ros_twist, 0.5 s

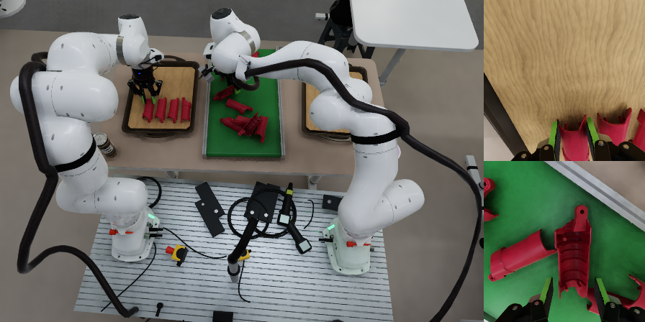R 545 51 65, -7 -12 -99, 81 58 -12, 57. L 480 403 38, -33 0 -94, 2 -100 0, 35. Camera -274 3 1085, 42 0 -91, 4 -100 1

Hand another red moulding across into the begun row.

right_twist: {linear: {x: 0.000, y: -0.001, z: -0.003}, angular: {x: 0.01, y: 0.00, z: -0.01}}
right_gripper: {position: 0.004}
left_twist: {linear: {x: -0.001, y: 0.002, z: -0.002}, angular: {x: 0.00, y: -0.01, z: 0.00}}
left_gripper: {position: 0.050}
